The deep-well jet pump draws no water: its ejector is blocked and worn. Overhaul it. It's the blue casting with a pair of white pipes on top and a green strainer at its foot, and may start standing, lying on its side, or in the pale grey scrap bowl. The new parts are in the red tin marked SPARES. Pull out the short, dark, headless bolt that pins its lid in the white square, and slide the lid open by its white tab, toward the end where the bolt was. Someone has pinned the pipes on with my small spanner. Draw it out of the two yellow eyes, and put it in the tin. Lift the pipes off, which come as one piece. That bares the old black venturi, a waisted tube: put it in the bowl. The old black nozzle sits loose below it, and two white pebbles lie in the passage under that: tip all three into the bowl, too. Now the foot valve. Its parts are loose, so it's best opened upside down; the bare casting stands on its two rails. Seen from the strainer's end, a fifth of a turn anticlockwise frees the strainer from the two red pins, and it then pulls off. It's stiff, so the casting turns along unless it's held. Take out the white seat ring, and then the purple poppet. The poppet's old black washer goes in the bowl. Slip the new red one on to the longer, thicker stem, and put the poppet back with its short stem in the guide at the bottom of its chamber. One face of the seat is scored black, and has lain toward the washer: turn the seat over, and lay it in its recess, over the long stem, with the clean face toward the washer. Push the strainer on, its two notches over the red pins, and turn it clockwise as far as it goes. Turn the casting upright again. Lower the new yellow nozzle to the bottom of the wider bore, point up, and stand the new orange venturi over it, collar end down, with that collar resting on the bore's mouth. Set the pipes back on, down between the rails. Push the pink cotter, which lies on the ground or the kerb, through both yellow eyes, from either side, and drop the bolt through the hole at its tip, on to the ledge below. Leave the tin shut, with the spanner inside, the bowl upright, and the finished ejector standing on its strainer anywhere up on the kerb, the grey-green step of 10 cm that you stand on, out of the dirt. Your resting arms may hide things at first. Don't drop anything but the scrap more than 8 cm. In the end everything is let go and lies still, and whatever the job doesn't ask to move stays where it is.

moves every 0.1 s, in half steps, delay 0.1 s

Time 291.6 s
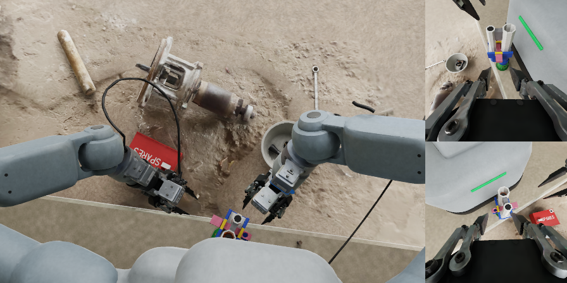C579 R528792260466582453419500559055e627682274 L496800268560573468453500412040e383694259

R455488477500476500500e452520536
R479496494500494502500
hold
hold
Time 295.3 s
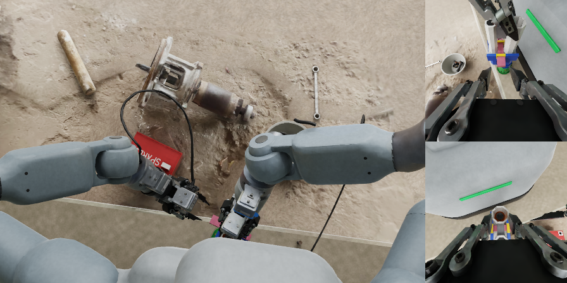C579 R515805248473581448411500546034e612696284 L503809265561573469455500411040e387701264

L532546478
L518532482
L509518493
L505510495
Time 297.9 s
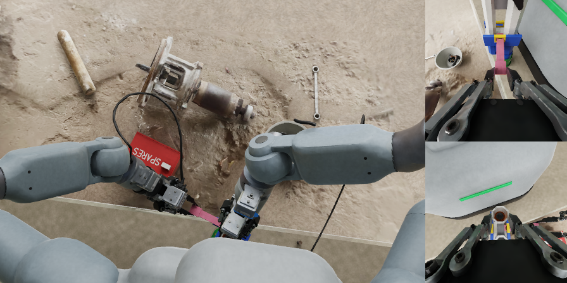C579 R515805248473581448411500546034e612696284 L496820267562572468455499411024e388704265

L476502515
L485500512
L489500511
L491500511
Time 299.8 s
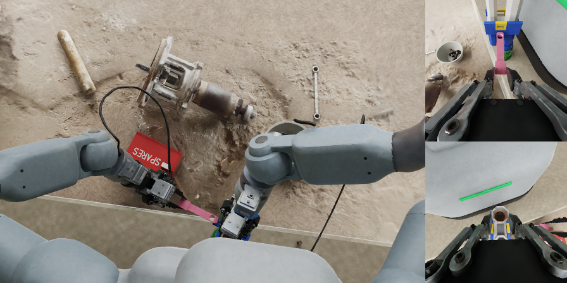C579 R515805248473581448411500546034e612696284 L489822271561573469456499410024e387703262

hold
R500476502 L477500513
R500454500 L453500524
R496440502 L415492547
R498438500 L398478555
R498438502 L389462566504500501490
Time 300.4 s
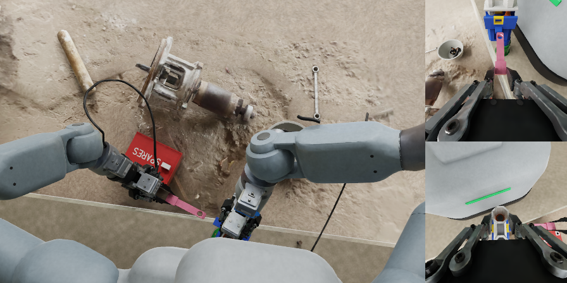C579 R515796247474581448411501546034e614692283 L478819275562572467455499411024e385699260

R498438502e521478489 L391452564
R498434502e521478487 L408458558504500501490
R496428500 L423466548
R537470489504498501490 L461482527
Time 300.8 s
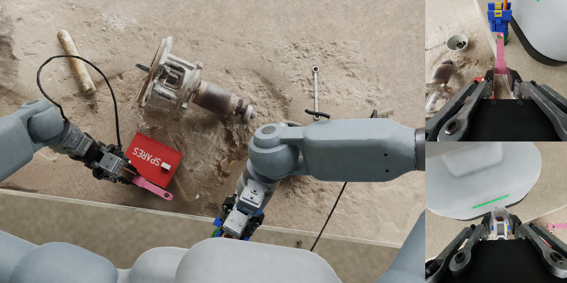C579 R516786248474581448411501546034e617687282 L460811285561572468454500411024e381693255

R580514478508498499490 L484496514e497506492
R608548465506498497490 Le499510494
R608558461506496497490e579516418
R610564460503498496490e576522410 L498504500
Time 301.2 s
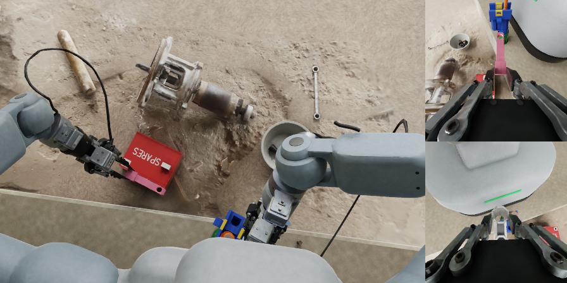C579 R532788245476585452410499544034e630684271 L456809288561572469454501411024e380692253

R607564455504498498490 L496504500
R610566458506500497490 L496504500
R608564457504500498490 L498502500
R608566459504498498490
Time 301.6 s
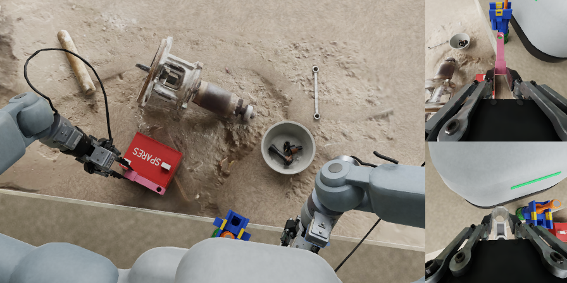C579 R555802238478587456409499542034e643686252 L455809288561573469454501411024e380692253

R610568462505500495490
R612568464505500495490e534508401
R610568462504500498490e529508404
R610570464506502497490
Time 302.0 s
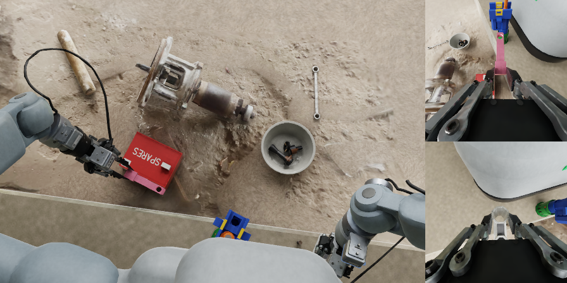C579 R577816231481590460408498540034e650686234 L455809288561573469454500411024e380692253

R613570466505500495490
R614570464505500495490
R617570466505500495490
R603558465503500496490
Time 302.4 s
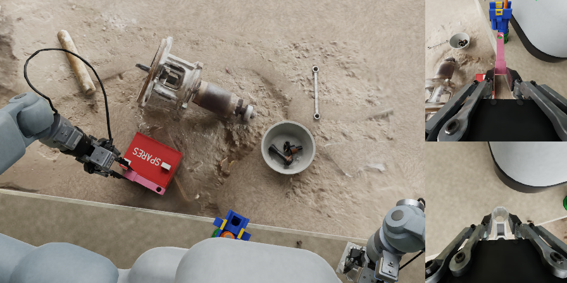C579 R599830225483592465408498539034e653686222 L455809288561573469454500411024e380692253

R585548471503500496490
R544526484
R517510494
hold
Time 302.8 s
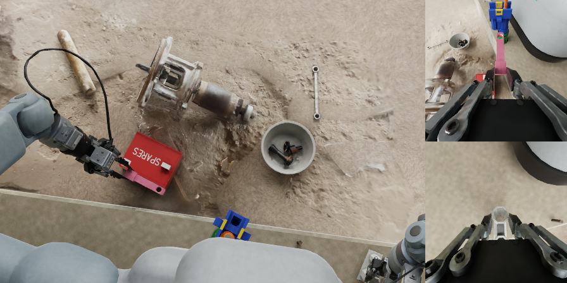C579 R612838220486593467408499538034e653687219 L455809288561573469454500411024e380692253

Re501504490
Re501504490
hold
hold
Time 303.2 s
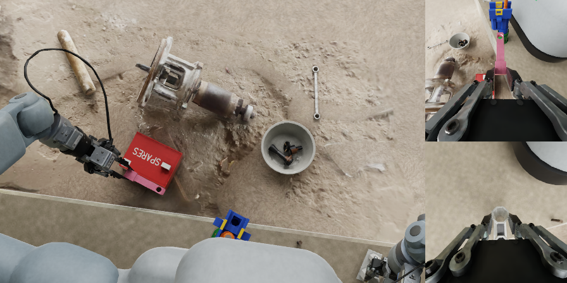C579 R612838220485593467408499538034e653688218 L455809288561573469454500411024e380692253

hold
R500516502
R500534500502500498490
R502532498
R501522494
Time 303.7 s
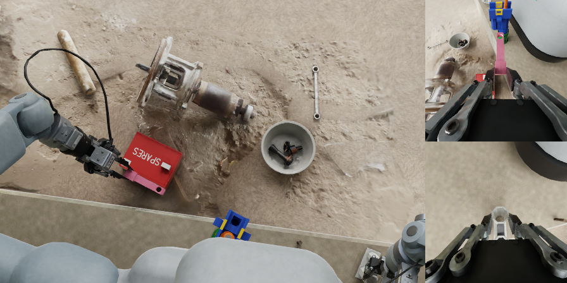C579 R612842221486594468408499538034e653690221 L455809288561573469454500411024e380692253

R502512498500500500523
R498504500500500500523
R500502500500502500521
R498500500500502500507
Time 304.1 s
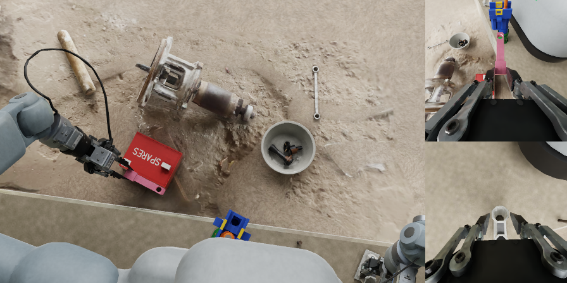C579 R612844221486594468408500538049e652691223 L455809288561573469454500411024e380692253

hold
hold
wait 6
R505470509
R508442519
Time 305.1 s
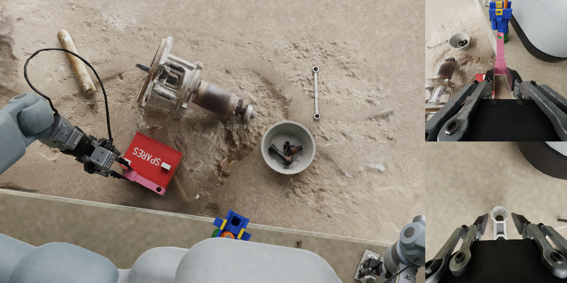C579 R612843220486594467408500539055e653690221 L455809288561573469454500411024e380692253

R495412541500504502481
R480394553499506506481
R435416558494518513486
R396446555488528518495
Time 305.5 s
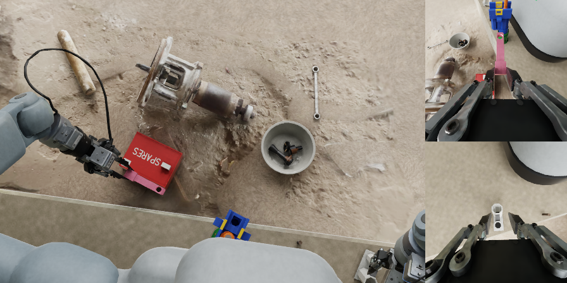C579 R610826226482592465410499544039e654683212 L455809288561573469454500411024e380692253

R381464549484530520500
R384470542484530520500
R388474542484530518500e493526545
R386476538484532518500e491532541
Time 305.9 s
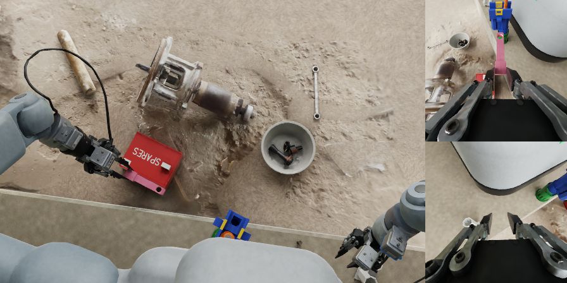C579 R585817235460583461423493564036e653685221 L455809288561573469454500411024e380692253

R382476539482532520500
R384474536482532520500
R386476540484532518500
R384474536482532518500
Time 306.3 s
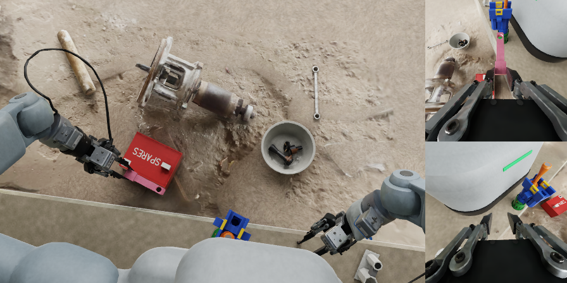C579 R561811243440571464442493581036e651691230 L455809288561573469454500411024e380692253

R382474537482532518500e483546528
R382476539482532520500e482552520
R399478531486526518500
R418484524490520513500
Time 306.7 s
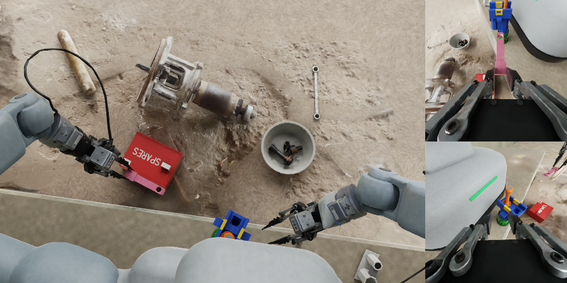C579 R537805251423557471463497593036e648699236 L455809288561573469454500411024e380692253

R457492513493512507500
R486498504
hold
hold
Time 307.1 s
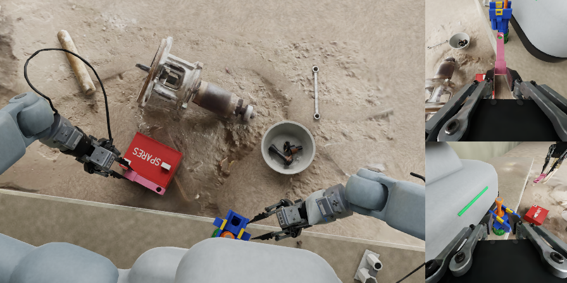C579 R529803253419552475470500595036e646702239 L455809288561573469454500411024e380692253

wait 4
R479516493
R456530485
R443538477
R443540475498498502500
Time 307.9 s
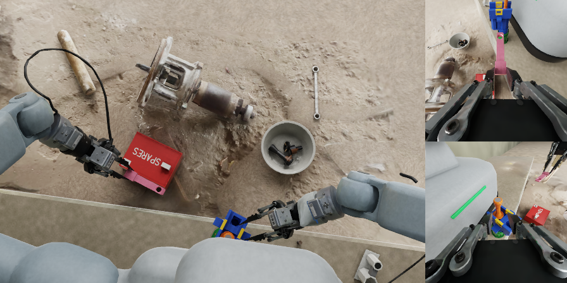C579 R523807252419553475471500596036e644706242 L455809288561573469454500411024e380692253

R455532479
R470524486
R485514494
R493508495e497512494
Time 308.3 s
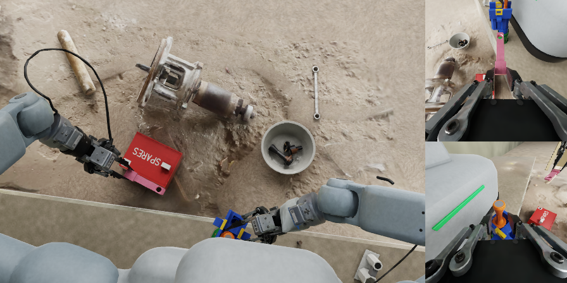C579 R515813249418552474470500595036e639713246 L455809288561573469454500411024e380692253

R500504498500500500464e501508492
R500502500500500500464
R502500502500500500475
R502500500500500500487
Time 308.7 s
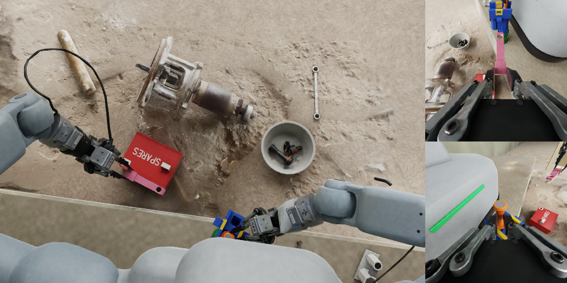C579 R514813249418552474470500595014e639714245 L455809288561573469454500411024e380692253

R500500500500500500487
R500500500500500500487
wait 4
R500478500
R500458500
R498442500
R496440500
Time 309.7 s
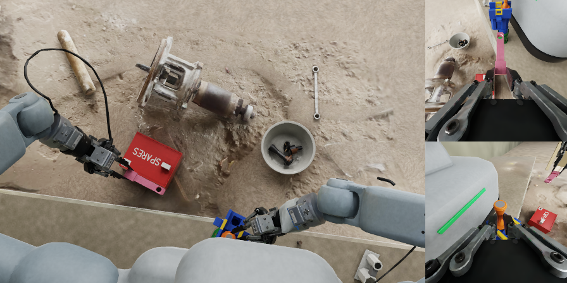C579 R515809249419552474470501595014e641711244 L455809288561573469454500411024e380692253

R511434507502506502490
R526428513502514502490
R570458532500534500490
R603490550500550500490
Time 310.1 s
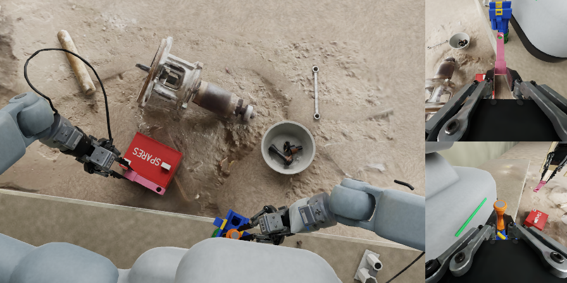C579 R518798250418552478475501597014e646704238 L455809288561573469454500411024e380692253

R627518549500556498490e533448373
R628526541500556498490e521454389
R628546525500558498490
R624564505498556498490
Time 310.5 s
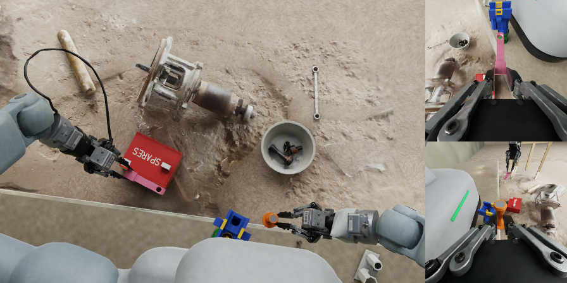C579 R544799262416552515517499598014e653693214 L455809288561573469454500411024e380692253

R609586471496550499490
R599598454498544498490
R587608435496540499490
R582610431496538499490
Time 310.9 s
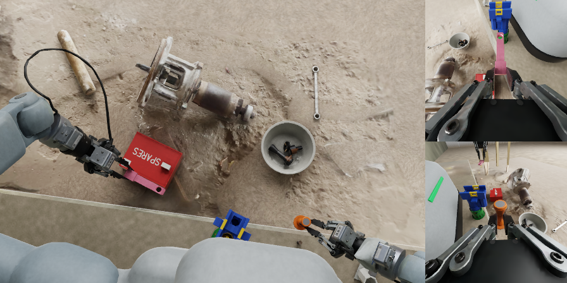C579 R565815259426551545551499586014e653694209 L455809288561573469454500411024e380692253

R580610428496536499490e481580492
R582610430496536499490e471578413
R571594441498532498490
R577586452500534498490e420570278
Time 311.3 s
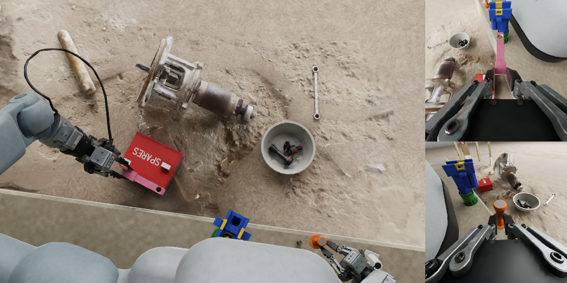C579 R577833248437552558568501573014e649708204 L455809288561573469454500411024e380692253

R579570456500530496490e431550315
R587554455497526492490e446526355
R585538457495522491490e464504402
R557520471497512492490e484494456
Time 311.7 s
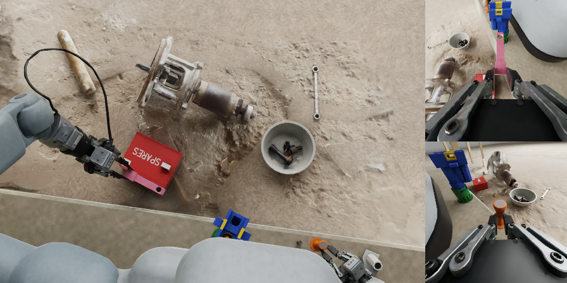C579 R582842245443551565576501566014e641716184 L455809288561573469454500411024e380692253

R515502494
Re502498504
Re505498509
Re505498509
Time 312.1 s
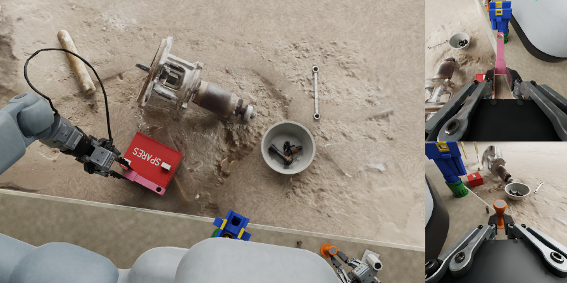C579 R587843243447553566578499563014e639716178 L455809288561573469454500411024e380692253

Re505498509
R498504500
R496510500498500500490
R498514502
R500510502
R502512502500500498490
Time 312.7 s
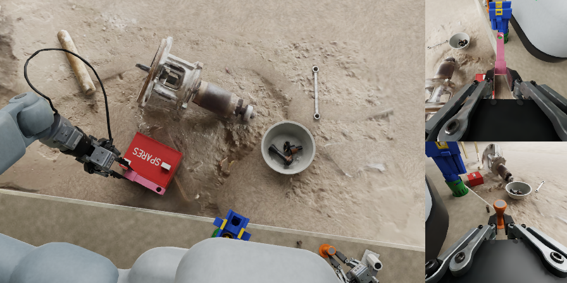C579 R586845243447553566578500563014e638717177 L455809288561573469454500411024e380692253

R500514502e486510484
R498516502e483512480
R502510502
R504508500498500498490
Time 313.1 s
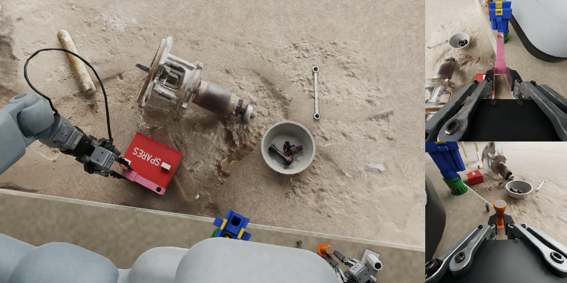C579 R586847243447553566578500563014e635719175 L455809288561573469454500411024e380692253

R502510500
R500508502e486510484
R500508502e481512480
R504508501
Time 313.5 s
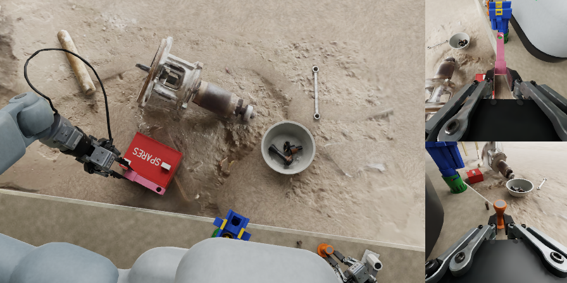C579 R585849243447554565577500563014e634721174 L455809288561573469454500411024e380692253

R504510501
R502510500
R500500500
R500500500500500500490
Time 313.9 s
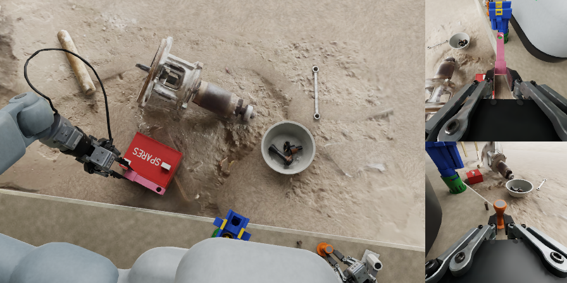C579 R585849244447553566578500563014e632722172 L455809288561573469454500411024e380692253

R500498500
hold
hold
hold
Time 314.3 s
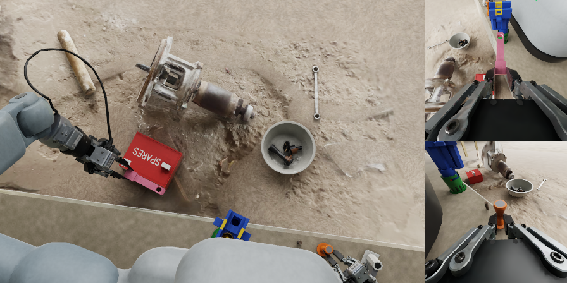C579 R585849243447553565578500563014e632722172 L455809288561573469454500411024e380692253

R500500502500500500523
R500500502500500500523
R500500500500500500520
R500500500500500500506
hold
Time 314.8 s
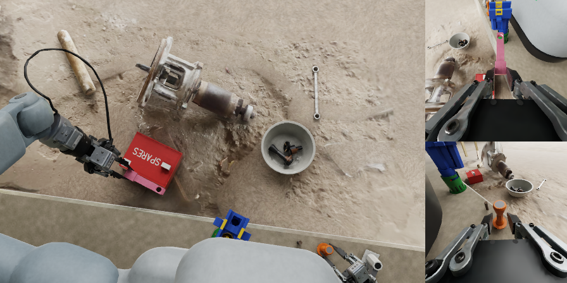C579 R586849243447553566578500563034e633722172 L455809288561573469454500411024e380692253

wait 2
R514486482
R528470466
R539464453
R536460451e453472409
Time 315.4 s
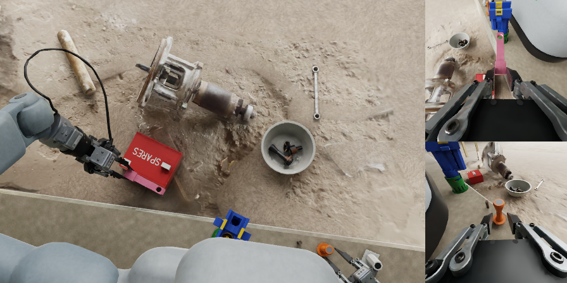C579 R588847240447553566577500563035e634719172 L455809288561573469454500411024e380692253

R544458450
R554458451
R517452490503482490482e463474446
R475448525504462481482
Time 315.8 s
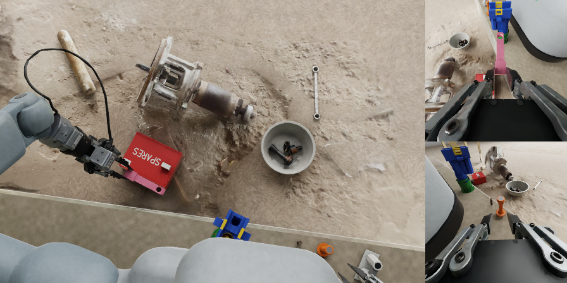C579 R595838229444555563575500566033e624713154 L455809288561573469454500411024e380692253

R437442574507446479487
R414448585506440479500
R403448595507438479500
R401450593507436479500
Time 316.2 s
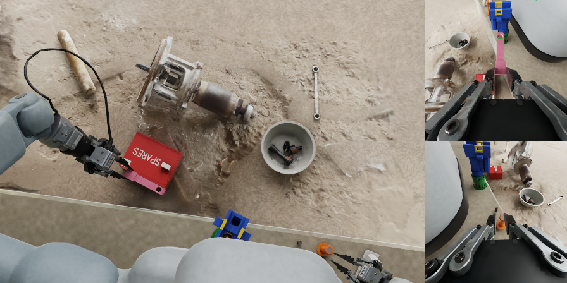C579 R584830240435564541545490589018e630709159 L455809288561573469454500411024e380692253

R397450581507436479500
R398450573507436479500
R396450557506436479500
R397450551507438479500
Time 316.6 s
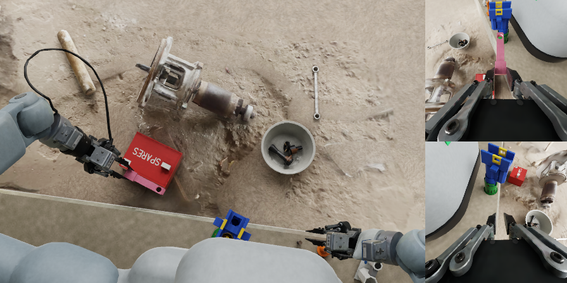C579 R568823252434573515505485599018e637713172 L455809288561573469454500411024e380692253

R394450537507438479500
R393450527507436479500
R391448517507436479500
R392450509507438479500
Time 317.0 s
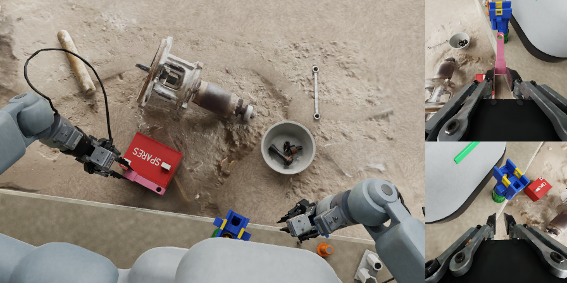C579 R546815257450585486454487588018e633733195 L455809288561573469454500411024e380692253

R391452501506436481500e466540696
R395454499506436479500e486472766
R423466499507442477500
R437474498505448477500e446430736
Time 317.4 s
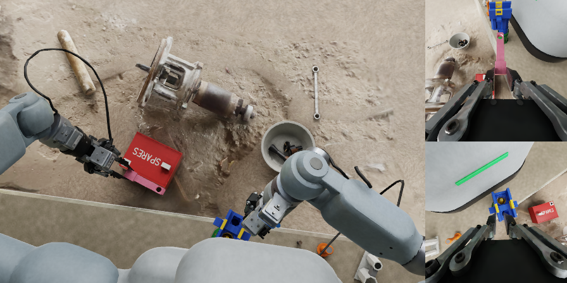C579 R525805256470591471421494561018e625741230 L455809288561573469454500411024e380692253

R472488501504470485500e462450636
R501502510503490494500
R506506503
hold
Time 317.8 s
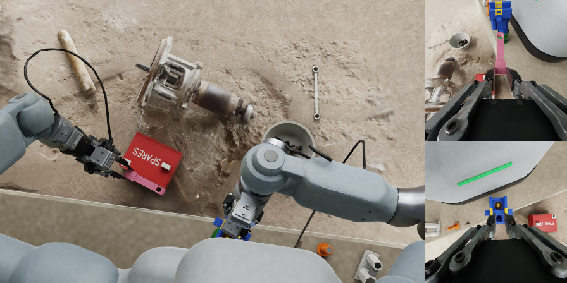C579 R519803256483593468411499546018e619733256 L455809288561573469454500411024e380692253

hold
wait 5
R489516479502500500500 L490526481500496502490
R481532458 L481552464500488502490
R478540448500498498500e488500516 L468582433498482502490
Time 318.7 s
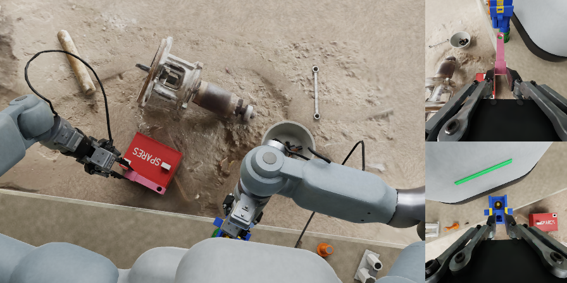C579 R519806255483594470412499547018e618734256 L455812288562573471456501410024e380693252

R483542460e489490526 L458598422499478504490
R496544484 L455604413497476504490
R501546494 L455604413497476504490
R500528500e499482522 L457606415497476504490
